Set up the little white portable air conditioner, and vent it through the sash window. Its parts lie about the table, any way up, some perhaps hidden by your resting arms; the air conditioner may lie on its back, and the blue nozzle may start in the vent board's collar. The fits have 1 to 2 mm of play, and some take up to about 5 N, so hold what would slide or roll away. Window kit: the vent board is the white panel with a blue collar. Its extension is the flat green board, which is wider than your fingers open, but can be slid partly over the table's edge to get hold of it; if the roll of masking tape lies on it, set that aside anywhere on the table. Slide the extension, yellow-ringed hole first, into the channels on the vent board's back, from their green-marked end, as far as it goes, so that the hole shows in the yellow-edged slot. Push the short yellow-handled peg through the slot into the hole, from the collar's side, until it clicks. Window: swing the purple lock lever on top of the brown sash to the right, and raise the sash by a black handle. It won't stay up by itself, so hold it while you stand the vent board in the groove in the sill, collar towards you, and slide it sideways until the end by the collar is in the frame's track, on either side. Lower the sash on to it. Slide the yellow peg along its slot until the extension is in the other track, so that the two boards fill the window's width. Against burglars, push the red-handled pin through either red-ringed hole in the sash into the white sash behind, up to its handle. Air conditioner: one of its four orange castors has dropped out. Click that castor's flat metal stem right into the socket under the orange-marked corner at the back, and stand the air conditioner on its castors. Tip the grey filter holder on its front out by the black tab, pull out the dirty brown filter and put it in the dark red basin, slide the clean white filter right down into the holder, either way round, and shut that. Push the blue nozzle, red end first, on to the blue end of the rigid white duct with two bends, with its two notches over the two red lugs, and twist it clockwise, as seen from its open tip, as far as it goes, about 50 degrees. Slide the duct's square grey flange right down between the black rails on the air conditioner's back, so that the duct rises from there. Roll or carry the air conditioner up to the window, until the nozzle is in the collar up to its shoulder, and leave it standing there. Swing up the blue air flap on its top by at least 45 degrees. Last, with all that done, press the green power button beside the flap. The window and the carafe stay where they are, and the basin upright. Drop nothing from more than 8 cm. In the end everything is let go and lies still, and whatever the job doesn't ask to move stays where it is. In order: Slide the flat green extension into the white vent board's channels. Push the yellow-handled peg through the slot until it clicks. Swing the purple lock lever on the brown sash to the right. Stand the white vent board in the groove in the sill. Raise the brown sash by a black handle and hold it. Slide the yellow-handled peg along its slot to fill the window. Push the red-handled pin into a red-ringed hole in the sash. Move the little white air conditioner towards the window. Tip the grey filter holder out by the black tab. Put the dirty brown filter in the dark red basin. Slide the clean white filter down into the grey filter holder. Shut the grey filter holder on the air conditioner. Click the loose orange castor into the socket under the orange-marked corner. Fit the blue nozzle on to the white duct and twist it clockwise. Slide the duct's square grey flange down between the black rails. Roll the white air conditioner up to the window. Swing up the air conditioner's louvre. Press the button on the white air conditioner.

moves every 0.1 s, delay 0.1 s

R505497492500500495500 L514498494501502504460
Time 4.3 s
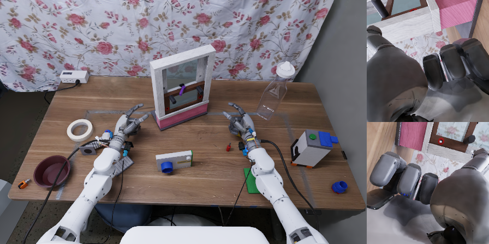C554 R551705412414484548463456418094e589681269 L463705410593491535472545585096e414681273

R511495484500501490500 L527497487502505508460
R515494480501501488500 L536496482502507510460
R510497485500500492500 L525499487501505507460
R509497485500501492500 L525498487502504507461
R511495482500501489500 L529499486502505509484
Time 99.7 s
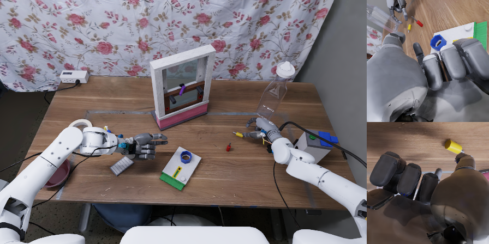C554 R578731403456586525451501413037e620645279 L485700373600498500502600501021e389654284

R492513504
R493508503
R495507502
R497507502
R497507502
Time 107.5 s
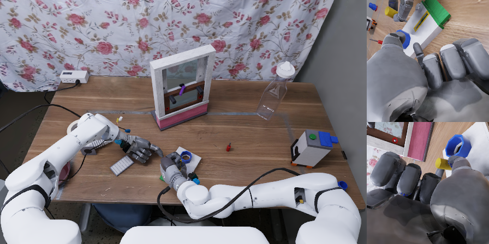C554 R500723359543551574586501450013e595658302 L480725370581508442500599513021e404650308

R498506502
R498506502e500506494
R499506502e501506494
R500502502
R500499503
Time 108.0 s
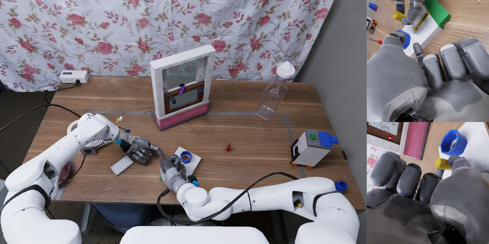C554 R499727359543551574586501450013e594660300 L480725370581508442500599513021e404650308

R499496504
R500496504
R500496504
R499496504
R500497503
R500498502
R500499502
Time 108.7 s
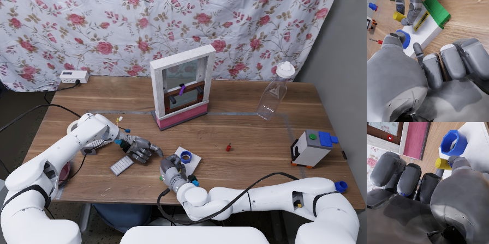C554 R499727359543551574586501450013e594660300 L480725370581508442500599513021e404650308

hold
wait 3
R500501499503499507490
R500502498506499515490
R505509494502501510490
R506512492
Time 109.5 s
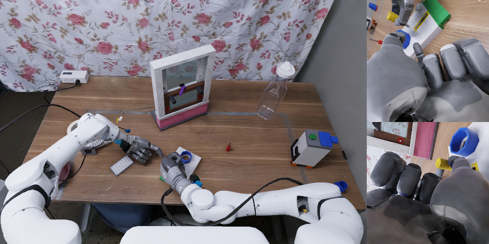C554 R498725361535551579586515452013e597661296 L480725370581508442500599513021e404650308

R501504496
R501501498
R500502498
R500502498
R500501498
hold
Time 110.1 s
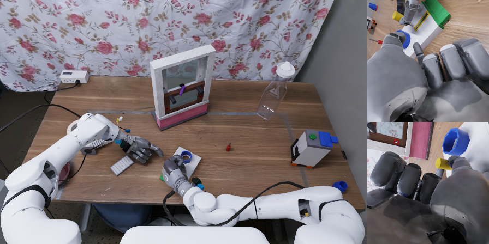C554 R499727359536552578586515451013e598662295 L480725370581508442500599513021e404650308

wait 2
R500503499
R500506499501499500490
R500505499
R501503499
hold
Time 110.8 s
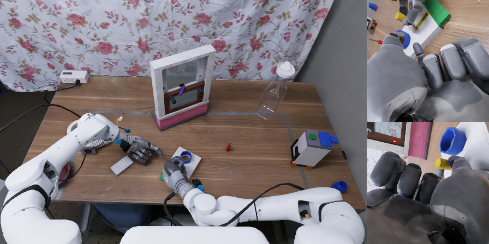C554 R500728359535552578586515451013e598663294 L480725370581508442500599513021e404650308

hold
hold
R500500501
R500500502
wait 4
R500502500
R500505500
R499506500
R499506499
R499506499
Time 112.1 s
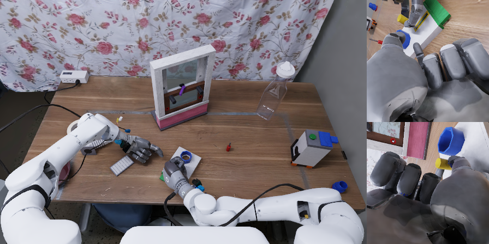C554 R500730359535551578586515451013e597663294 L480725370581508442500599513021e404650308

R499507499
R499507499
R499507499
R499507498
R499507498
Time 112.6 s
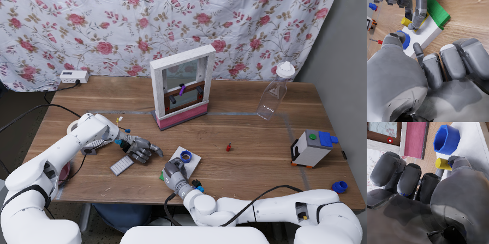C554 R500733359535551578586516451013e597664293 L480725370581508442500599513021e404650308

R499508497
R499508497
R499506498
R500500500
R500500500500500500490
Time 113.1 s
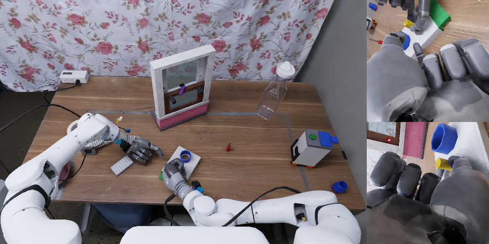C554 R499734360535551579586516451013e596665293 L480725370581508442500599513021e404650308

hold
hold
R500502499
R500504499
R500505500
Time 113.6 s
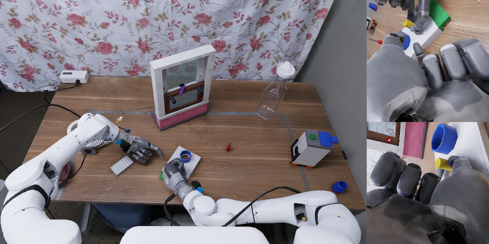C554 R499734360535551579586517451013e596665293 L480725370581508442500599513021e404650308

R501506499
R501505498
R502505497
R502505497
R502505498
R501505497
R501505497
R502505498
R502505497
R502505497499500499519
R502505497499500499519
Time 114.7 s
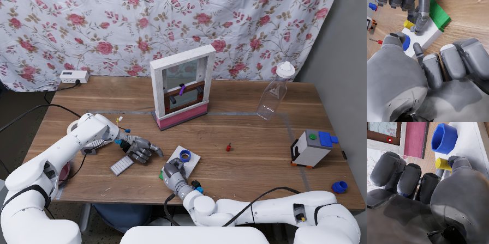C554 R499734360534550579586518452013e595666293 L480725370581508442500599513021e404650308

R502505497499500499513
R503505497
R503504497
R503505497
R502505497
R502504497
R502504497
R502504497
R502504497
R502504497
R496495483
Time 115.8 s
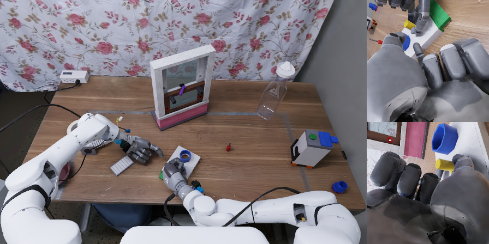C554 R499734360534550579586518452025e596666293 L480725370581508442500599513021e404650308

R490486469
R484476477498496502500
R485471493497494503500
R495464524498492504500
R498460542498489506500
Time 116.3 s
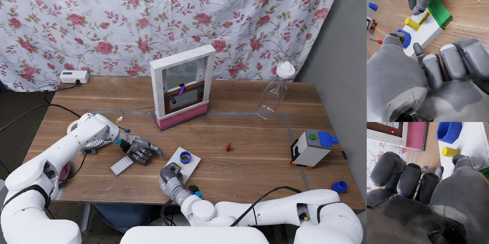C554 R495728352530555578588515455025e598662294 L480725370581508442500599513021e404650308

R503455556499490505500
R503454557499490505500
R501453556500489505500
R504455557500489505500
R505457558499490504500
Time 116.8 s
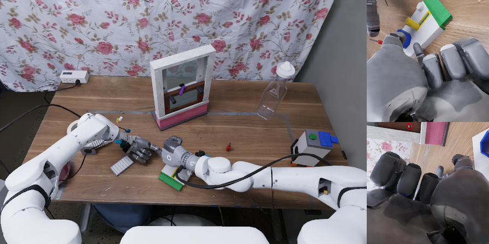C554 R494712373507564576594521473025e606644302 L480725370581508442500599513021e404650308

R505457558499490504500e499474515
R504456557499489505500e494477517
R503457556498490505500
R503458556498490504500
R502458555498490504500
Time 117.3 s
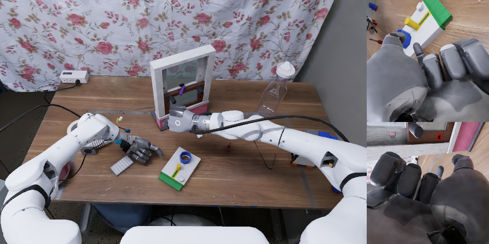C554 R495695396486570570595528491025e604632310 L480725370581508442500599513021e404650308

R502459555497490505500
R502460555497490505500
R502473537499495502500
R502487518
R500498502
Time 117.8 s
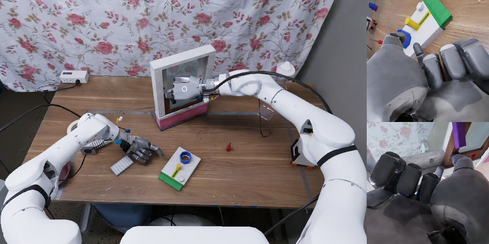C554 R495680416471572564594535503025e589623322 L480725370581508442500599513021e404650308

hold
hold
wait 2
R494506508501500500473
R489513515501499500473
R486517518501500501495
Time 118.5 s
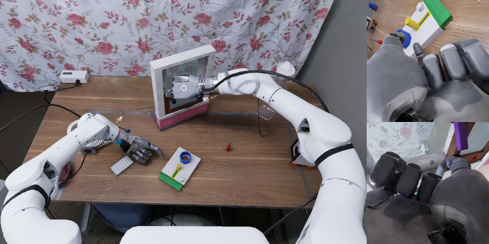C554 R494681418471571564594535504003e586623323 L480725370581508442500599513021e404650308

R487519518
R495516513
R501514509
R500500500500500500500
R500500500
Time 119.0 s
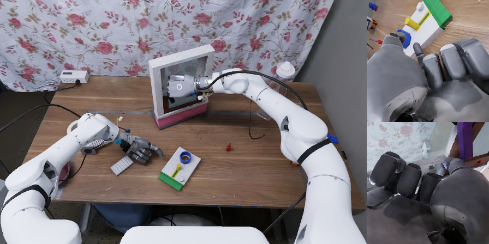C554 R489684423468570564593537506000e576625327 L480725370581508442500599513021e404650308

R501499497
R499498497
R499497499
R500497501
R501498501
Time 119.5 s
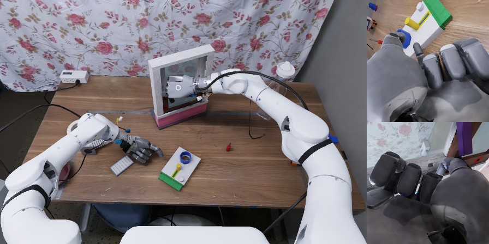C554 R489684422469570564593536506000e577625326 L480725370581508442500599513021e404650308

R501498501
R501498501
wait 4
R504492492
R507483485
R509480483499501502500
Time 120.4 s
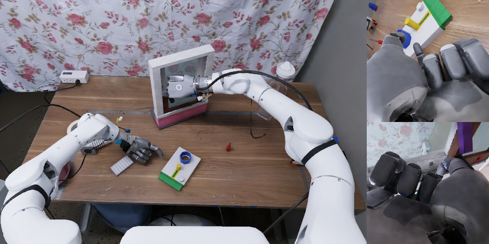C554 R490682420469571564593536505000e580625325 L480725370581508442500599513021e404650308

R508481485498502504500
R506489490495505507500
R505496494493508510500
R504502498491510511500
R504505499490510512500
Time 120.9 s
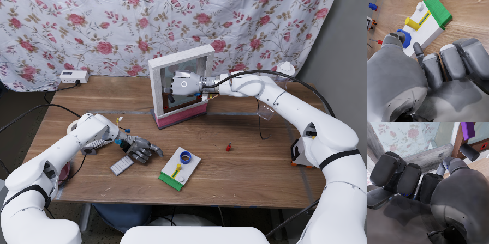C554 R493675416467572561588547493000e592625320 L480725370581508442500599513022e404650308

R503504500490511513500
R504505500490511514500
R504506500489511513500
R504506500489511513500
R503504500490511513500
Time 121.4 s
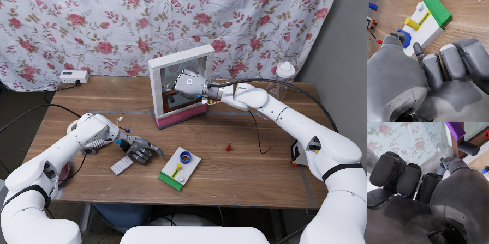C554 R495675417460574555571563467000e596634315 L480725370581508442500599513022e404650308

R503505499490511513500
R502506499489511513500
R502505499489511513500
R503504499490511513500
R503504499490512513500
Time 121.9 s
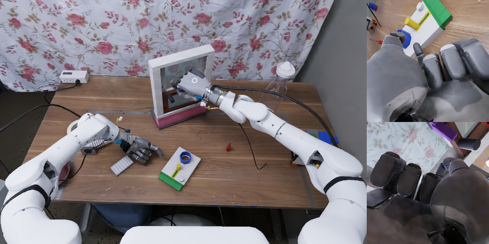C554 R496675418453573550546568443000e599642310 L480725370581508442500599513022e404650308

R502505499489512513500
R501505498489511513500
R501504498490511514500
R502503499490511514500
R501504499490511513500
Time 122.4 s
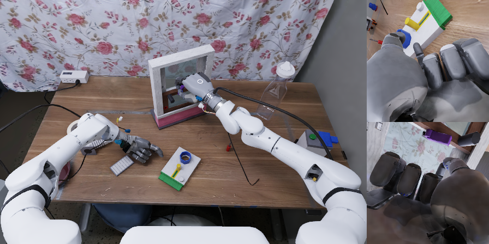C554 R498676418447570548515563424000e600649304 L480725370581508442500599513022e404650308

R499502499490511513500
R499502498490511514500
R499502498490510514500
R500502499490511514500
R500500500490511514500
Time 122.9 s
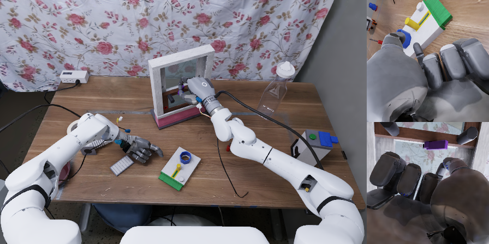C554 R500677419440565547485549414000e598657300 L480725370581508442500599513022e404650308

R499500499490511514500
R500500499490511514500
R500500499490511514500
R500500500490511514500
R499499500494507508500
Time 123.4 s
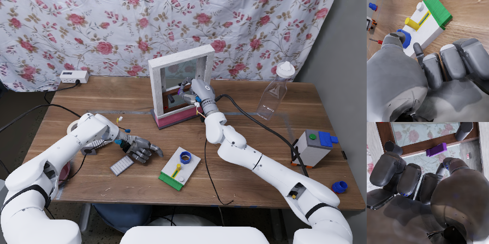C554 R501677420435558548459526413000e592664298 L480725370581508442500599513022e404650308

R498499499498502503500
Re496505497
Re497504497
hold
hold
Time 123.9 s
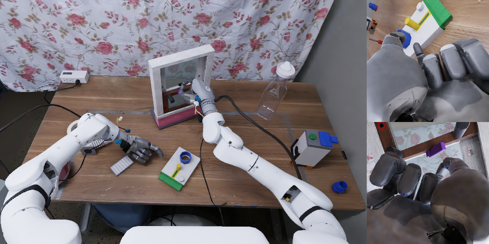C554 R501677420434557549454521414000e589667297 L480725370581508442500599513022e404650308

R498503502
R496505503
R495505504
R495504504
R495504504
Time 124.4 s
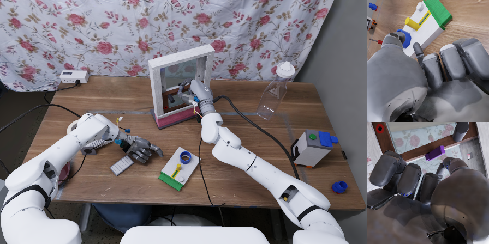C554 R499678421433557549454520413000e587668298 L480725370581508442500599513022e404650308

R495505504
R495505505
R496504504
R496503504
R496504504
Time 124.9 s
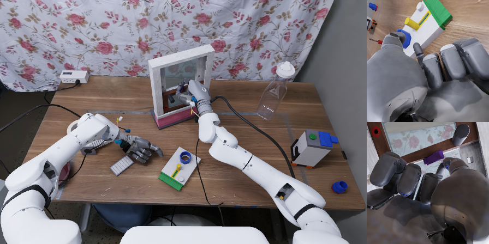C554 R497681422433557549454520413000e585668299 L480725370581508442500599513022e404650308

R495504504
R495505504
R495505504
R495505504
R495504505
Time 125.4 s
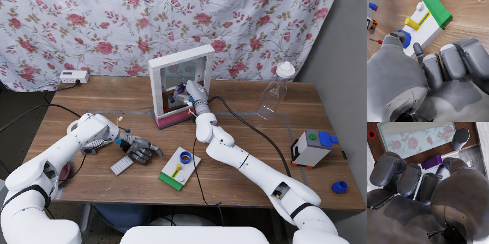C554 R495683424433557549454520413000e582668300 L480725370581508442500599513022e404650308

R496503504
R498501502
hold
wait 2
R505500497
R511500493
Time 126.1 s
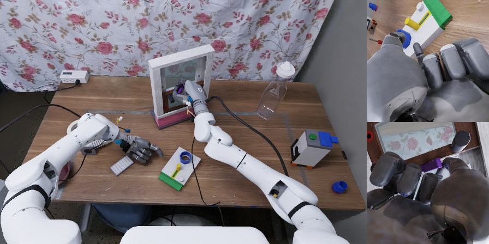C554 R494684425433557549454521413000e581668300 L480725370581508442500599513022e404650308

R516501492
R517501492
R517501494
R515502496
R513502498
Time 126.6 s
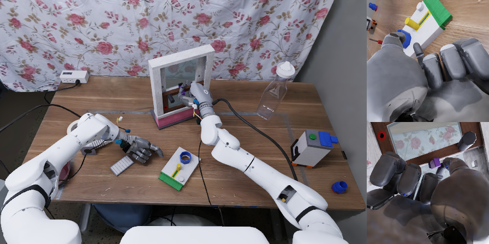C554 R500683422433556549454521414000e586668297 L480725370581508442500599513022e404650308

R508502499
R507502500
R508503501
R511503501
R511503501
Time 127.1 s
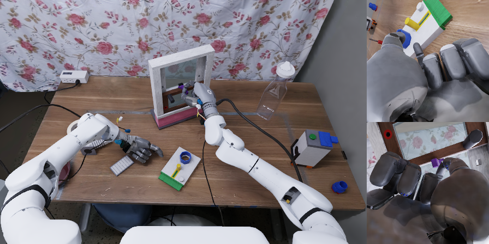C554 R503683422433556549455521413000e589668296 L480725370581508442500599513022e404650308

R510503501
R506503500
R504503500
R502503500
R502503500
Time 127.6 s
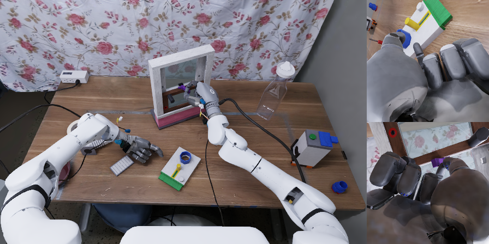C554 R506683422433556549454521414000e590668295 L480725370581508442500599513022e404650308

R502503500
R502503500
R502503499
R502503499
R501502500
R501502500
R501502500
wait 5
R502501501499499499500
R505501503499498499500
R507501504500497500500
R508501505500497500500
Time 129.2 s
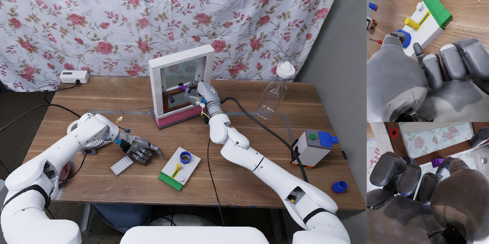C554 R507683423432557547456521412000e591667295 L480725370581508442500599513022e404650308

R500500500500500500500
R500500500500500500500
R497499499
R498497499
R498496500
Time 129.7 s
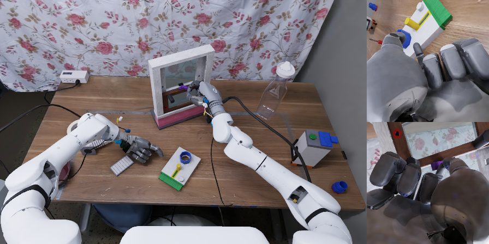C554 R508684423432557546458520412000e593666295 L480725370581508442500599513022e404650308

R498496500
R503490491 L501496503506503504519
R508485483 L502493506513506508519
R515480478501499499500 L504488508516507509511
R519479477501498497500 L504488507516507509500
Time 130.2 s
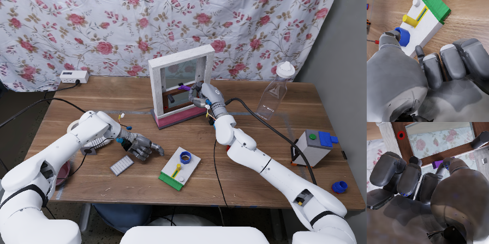C554 R511683419432558545458519411000e597665292 L480724372577520440493597524039e402648307

R512492476500495492500 L504488507516507509500
R502506475498492488500 L504488507516508509500
R494516473497490486500 L504488507516508509500
R493517474498490485500 L504489507516507509500
R494508484499494491500 L502494502510504505500
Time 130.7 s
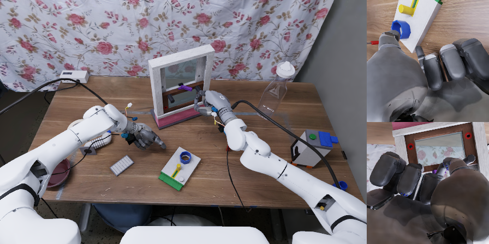C554 R515687406440572534472521406000e607659288 L482719376564549441483584552040e398644306

R493509484499494491500 L502494502509505505500
R492513479498491487500 L501494505513506508500
R493508484499493491500 L503494503509505506500
R493508484499494491500 L504494502509505505500
R493514479498492487500 L501495505513506508500
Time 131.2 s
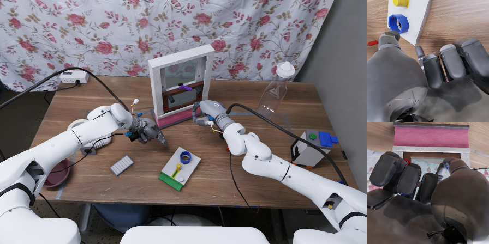C554 R514695397451584524486520403000e610654289 L483716379554566447480571568040e396642306

R492509484498493491500 L503494502509504505500
R492508485499493491500 L503494501509504505500
R493513480499491487500 L501494505513506508500
R492509483499493492500 L502495502509505506500
R492510484498494492500 L504495501509505506500
